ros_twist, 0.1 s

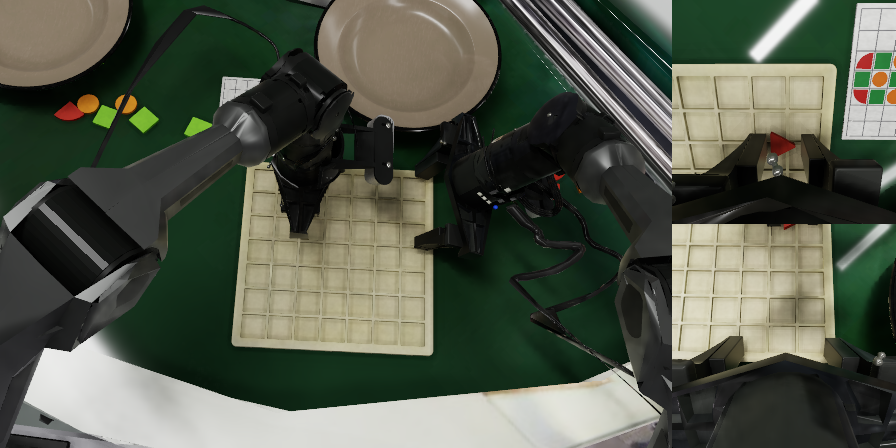R 365 -105 21, -5 50 -86, 100 10 0, 76. L 363 42 19, -1 1 -100, 100 8 -1, 29. Camera -7 -1 865, 37 0 -93, 12 -99 5

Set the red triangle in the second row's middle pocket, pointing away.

right_twist: {linear: {x: 0.006, y: -0.006, z: 0.000}, angular: {x: 0.00, y: 0.00, z: 0.00}}
right_gripper: {position: 0.076}
left_twist: {linear: {x: -0.007, y: -0.002, z: -0.008}, angular: {x: 0.01, y: 0.02, z: -0.02}}
left_gripper: {position: 0.011}
